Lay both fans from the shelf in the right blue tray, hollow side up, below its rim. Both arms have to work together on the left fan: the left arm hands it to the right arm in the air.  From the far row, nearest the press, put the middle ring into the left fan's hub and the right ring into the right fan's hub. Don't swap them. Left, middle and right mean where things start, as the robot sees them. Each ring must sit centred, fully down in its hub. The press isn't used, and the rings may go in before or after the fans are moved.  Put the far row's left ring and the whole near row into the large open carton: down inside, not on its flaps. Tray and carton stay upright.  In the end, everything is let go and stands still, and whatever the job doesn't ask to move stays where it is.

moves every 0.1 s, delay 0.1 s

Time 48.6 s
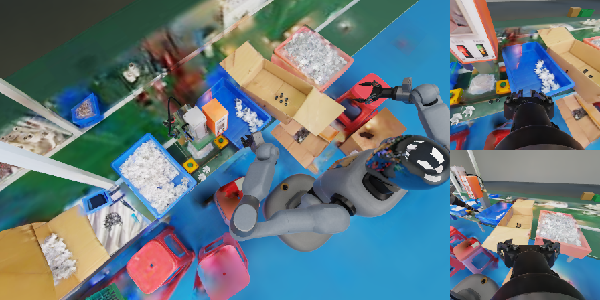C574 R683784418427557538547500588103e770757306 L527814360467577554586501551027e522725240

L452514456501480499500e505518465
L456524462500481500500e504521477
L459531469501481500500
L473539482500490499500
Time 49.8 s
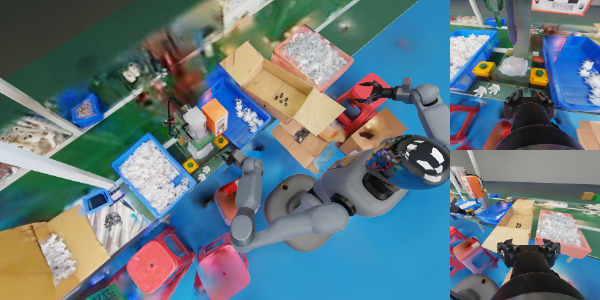C574 R683784418427557538547500588103e770757306 L503837344452576543566499575027e522737233

L500502498
L500501498
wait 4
L498506503
L495511505
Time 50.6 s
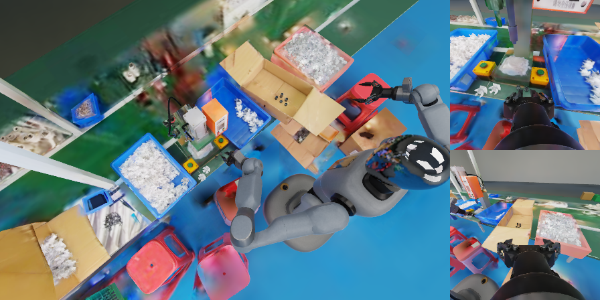C574 R683784418427557538547500588103e770757306 L503837344452576543566500575027e522737233

L493514507
L491515507
L492514505
L493512504
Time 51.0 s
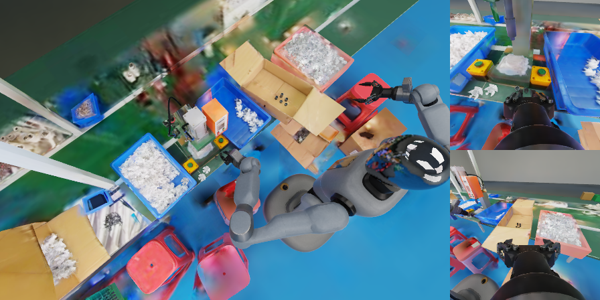C574 R683784418427557538547500588103e770757306 L500843347452576543566499575027e522739237

L497507502
L499503501
L500501501500500500473
L500501501500500500473
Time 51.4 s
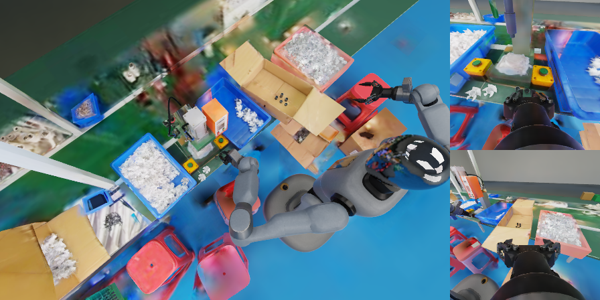C574 R683784418427557538547500588103e770757306 L499845347452576543566500575018e522740239

L501501501500500500483
L501501500500500500483
L501501500500500500483
hold
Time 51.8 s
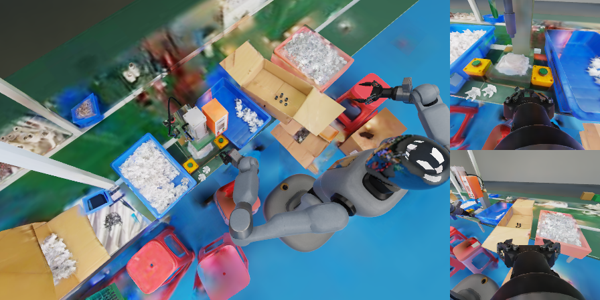C574 R683784418427557538547500588103e770757306 L499845347452576543566500575018e522739238

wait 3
L500489499
L499477498
L491470491498506499490
L485470485497513497490
L473480473495517497490
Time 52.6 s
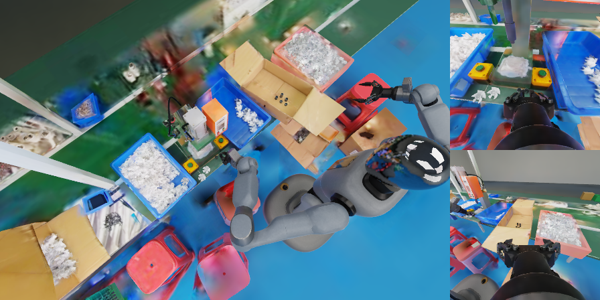C574 R683784418427557538547500588103e770757306 L497836343459580544574500568018e524736230

L469492466494520496490
L465497461493520496490e513497466
L463496460492519496490
L467496468494517496490
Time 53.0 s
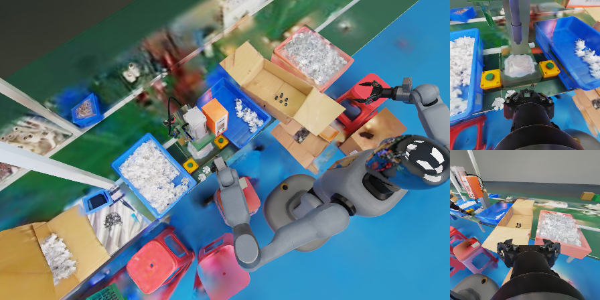C574 R683784418427557538547500588103e770757306 L488836328481587545592501539018e528732217

L469497473495516497490
L478504479496509499490
L483507487498502500490
L494504496
